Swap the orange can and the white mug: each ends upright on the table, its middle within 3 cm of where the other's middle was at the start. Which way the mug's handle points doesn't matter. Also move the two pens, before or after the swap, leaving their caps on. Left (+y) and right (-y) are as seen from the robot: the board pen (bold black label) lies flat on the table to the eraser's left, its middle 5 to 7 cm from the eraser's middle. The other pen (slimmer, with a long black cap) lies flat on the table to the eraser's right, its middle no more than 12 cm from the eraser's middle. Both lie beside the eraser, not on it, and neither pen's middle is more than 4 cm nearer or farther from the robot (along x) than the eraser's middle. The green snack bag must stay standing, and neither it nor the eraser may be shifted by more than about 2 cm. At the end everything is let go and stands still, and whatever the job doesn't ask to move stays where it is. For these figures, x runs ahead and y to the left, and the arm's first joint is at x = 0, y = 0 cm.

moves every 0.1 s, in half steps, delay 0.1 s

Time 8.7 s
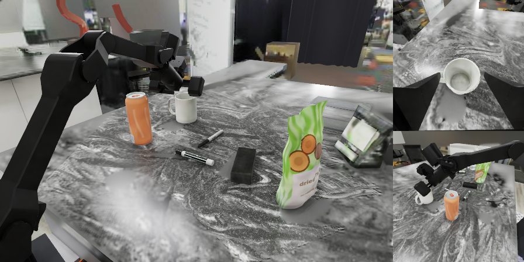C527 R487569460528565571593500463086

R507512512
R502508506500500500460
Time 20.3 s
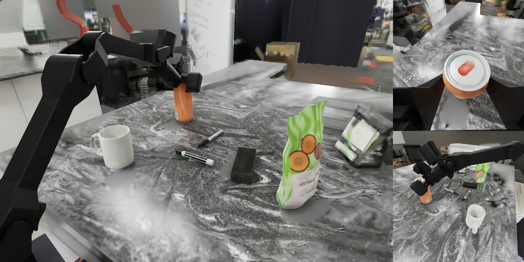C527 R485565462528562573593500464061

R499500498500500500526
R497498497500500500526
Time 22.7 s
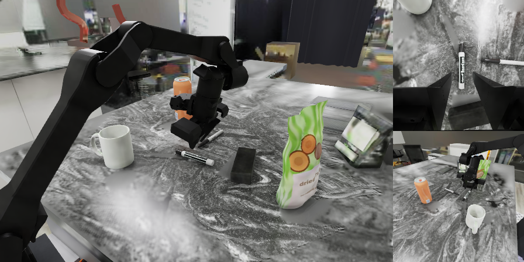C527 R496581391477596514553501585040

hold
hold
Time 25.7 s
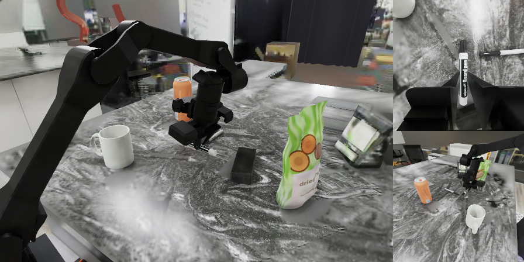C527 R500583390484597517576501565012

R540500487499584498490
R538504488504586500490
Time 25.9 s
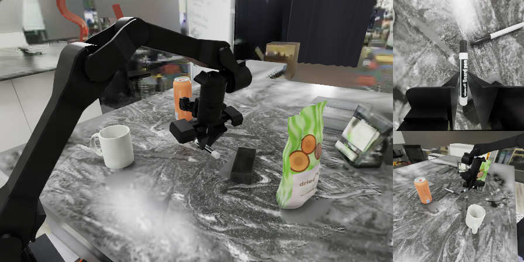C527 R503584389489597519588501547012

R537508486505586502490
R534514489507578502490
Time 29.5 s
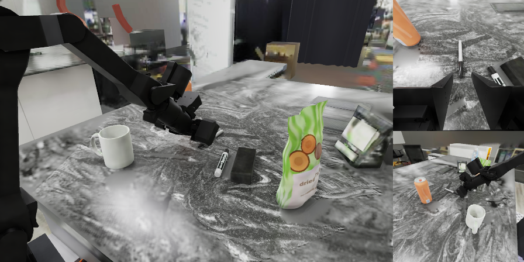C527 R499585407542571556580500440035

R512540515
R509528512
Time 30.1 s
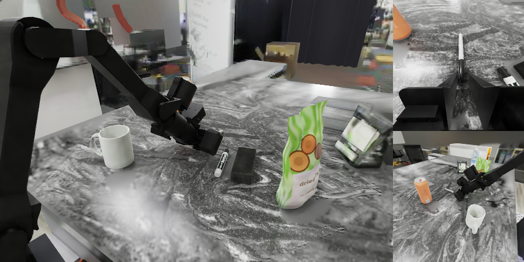C527 R501592409542571557580500440015

R500500500500500500490
R498502501500500500491
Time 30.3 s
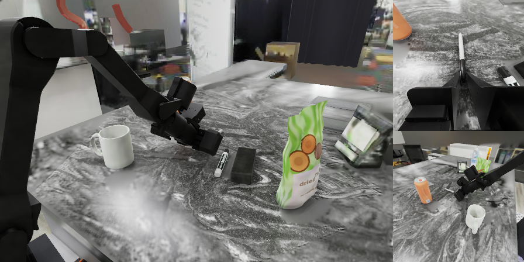C527 R501592409542571557580500440010

R500502500500500500491
R500490500
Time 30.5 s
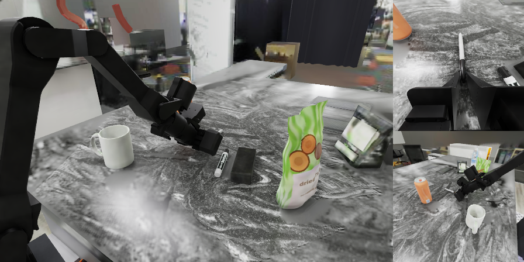C527 R501592409542570557580500440010

R500478500
R500462500
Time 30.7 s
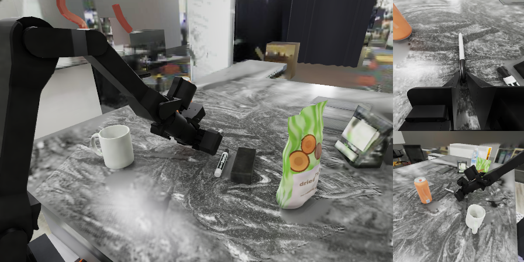C527 R501591409542571557580500440010

R500452500
R500468500
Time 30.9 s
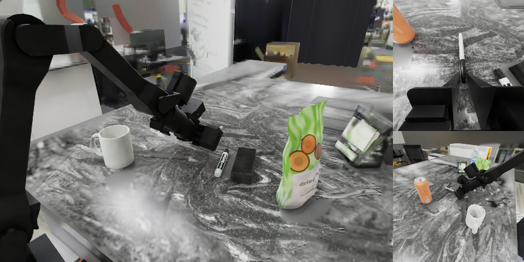C527 R501586409542571557580500440010

R500490500
hold
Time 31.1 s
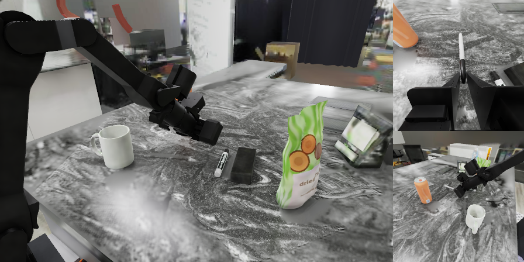C527 R501585409542571557580500440010

hold
R497480493
R494460483504498499491
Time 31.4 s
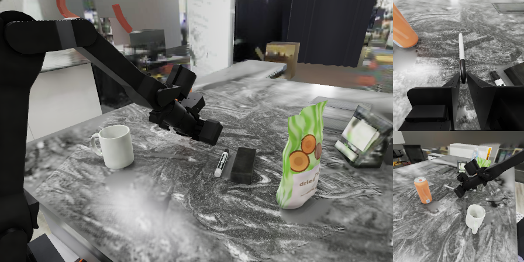C527 R501584408542571557580500440010

R490430463507498495491
R486410446509498490491
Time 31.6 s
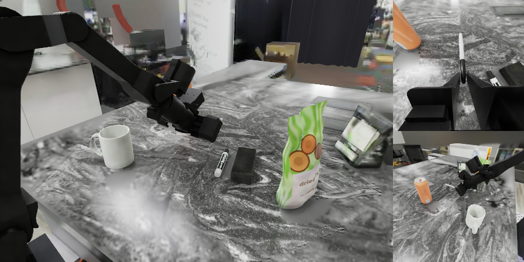C527 R500577405543569559581501441010

R486398430510496488491
R486392424510496488491
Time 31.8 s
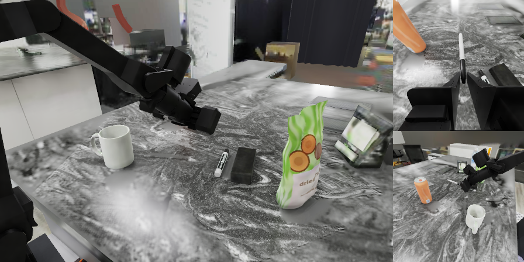C527 R499567399545565562581500441010

R494396412508500486491
R498400406508502486491
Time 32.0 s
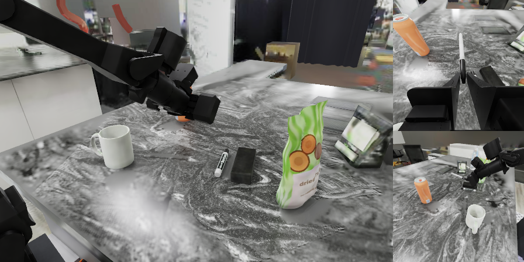C527 R498556391547560564581498442010

R513432405503506490491
R525456409500510494491
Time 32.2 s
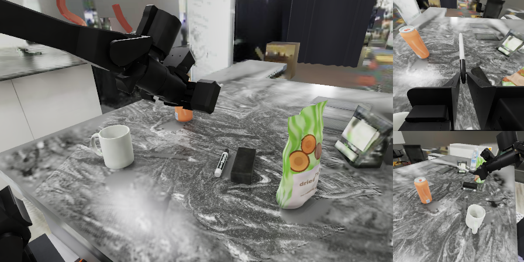C527 R499547381551557565580496440010

R545502416497514497491
R558534422496516500491
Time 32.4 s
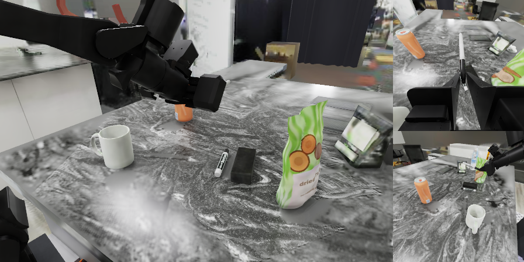C527 R504546373554557561577495437010

R569572435493512505491
R574594446491508510491
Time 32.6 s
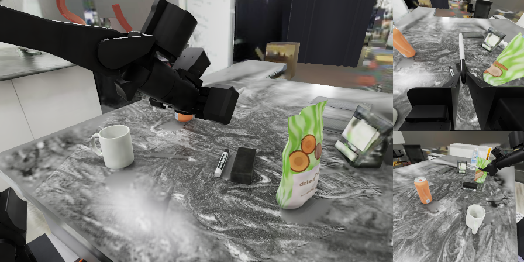C527 R510552365557559557574494433010

R570610460490502512491
R565614469491500514491
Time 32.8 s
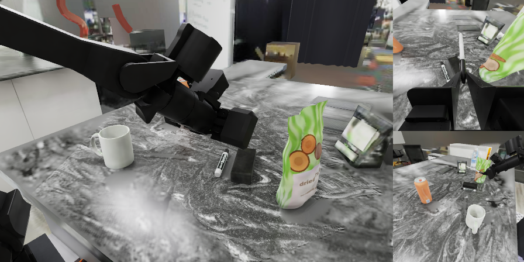C527 R518563361555564555573496432010

R555612477494500513491
R548608480496500512491
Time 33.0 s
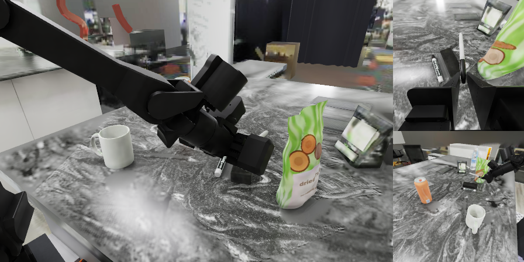C527 R523575358551568553573498432010

R532584488497498510491
R519564495498498507491
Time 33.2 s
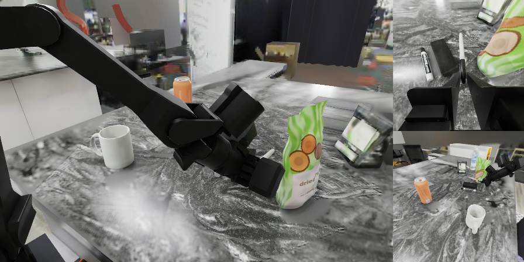C527 R526585356548570553574500432010

R512538498
R507528497
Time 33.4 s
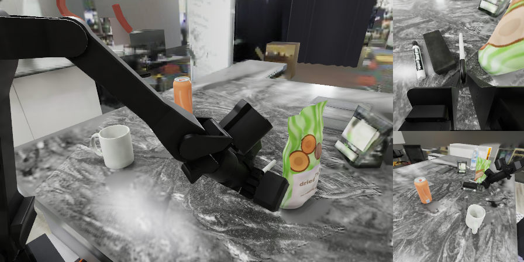C527 R527589357547571553574501433010

R504518499
R501516502
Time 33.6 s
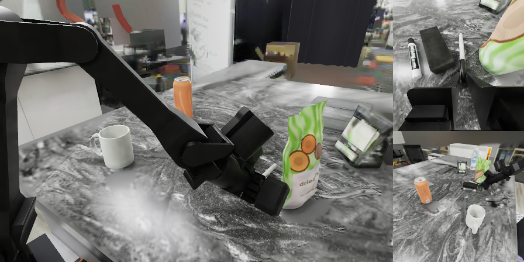C527 R527591356547571553574501433010

R500508500
hold
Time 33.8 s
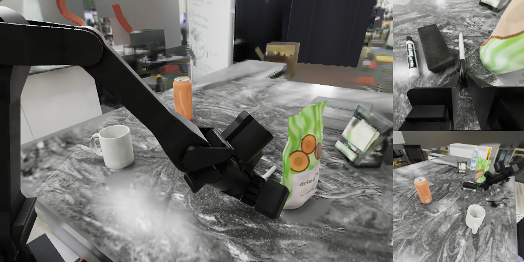C527 R527592356547571553574501433010

hold
hold
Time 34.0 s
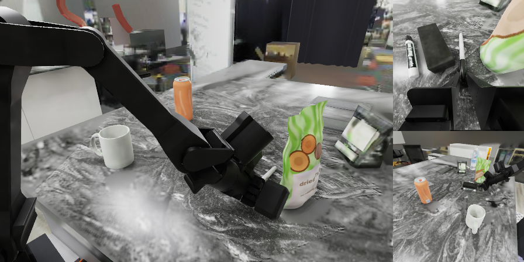C527 R527592356547571553574501433010

R498500501500502500514
R497498499500500500514
R491484488500502500513
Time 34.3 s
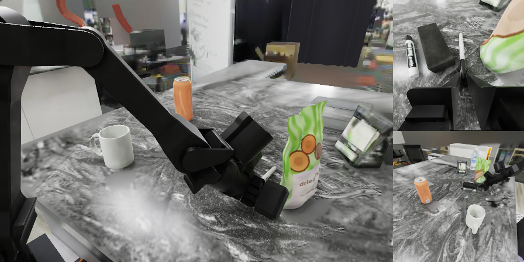C527 R527592356547571553574501433027

R484474480500504500500
R465456475
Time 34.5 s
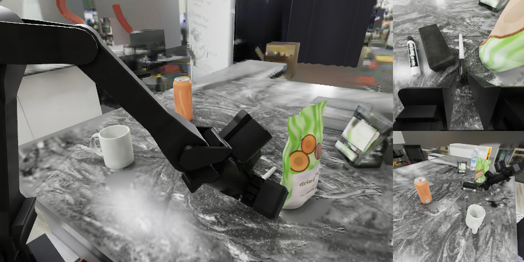C527 R526589354548571552573501432022

R451442474
R439428474498498501537
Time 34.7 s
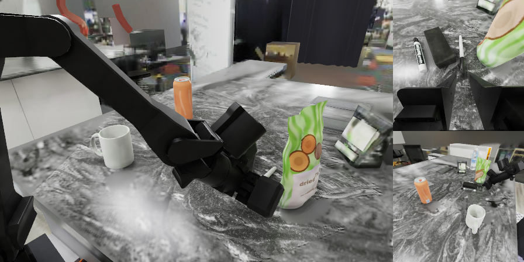C527 R521584352548571552572501431023

R429422476498496501537
R442438482500498500523
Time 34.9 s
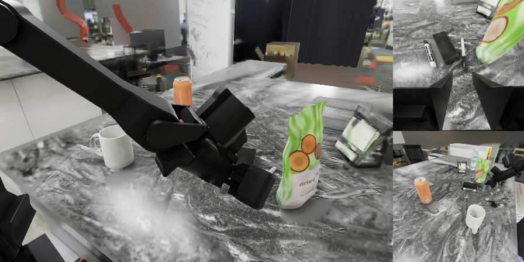C527 R515575349547571552573501432058

R457456489
R481478495
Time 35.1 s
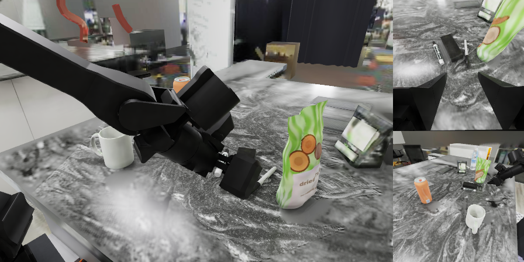C527 R510571348548571552574501432060

R493492498
hold
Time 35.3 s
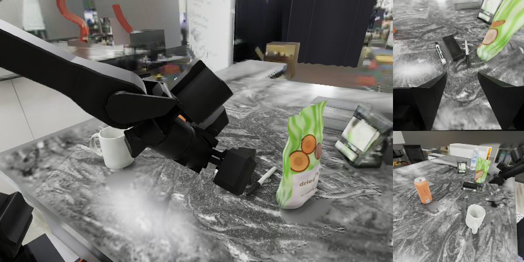C527 R509570348547571552574501432060

hold
hold
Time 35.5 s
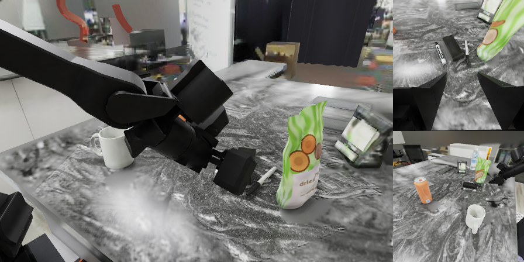C527 R509570348547571552574501432060

hold
hold
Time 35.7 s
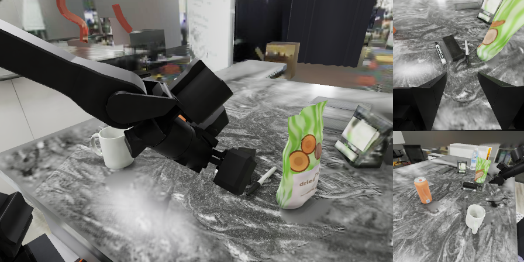C527 R509570348547571552574501432060

hold
hold
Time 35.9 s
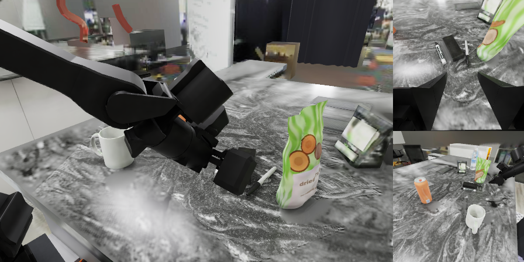C527 R509570348547571552574501432060

hold
hold
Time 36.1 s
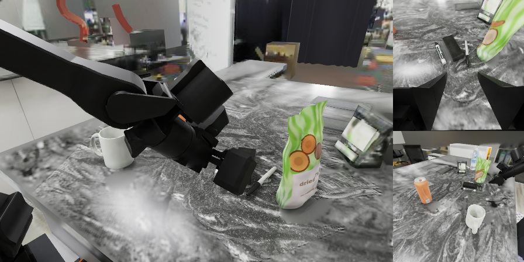C527 R509570348547571552574501432060

hold
hold
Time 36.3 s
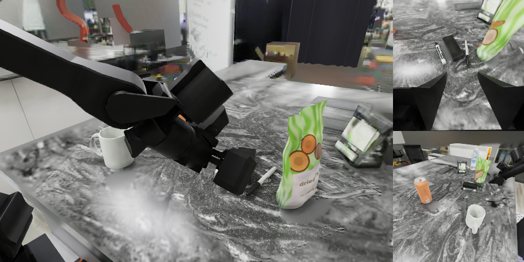C527 R509570348547571552574501432060

hold
hold
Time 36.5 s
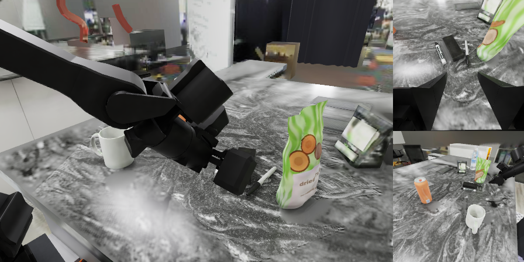C527 R509570348547571552574501432060

done
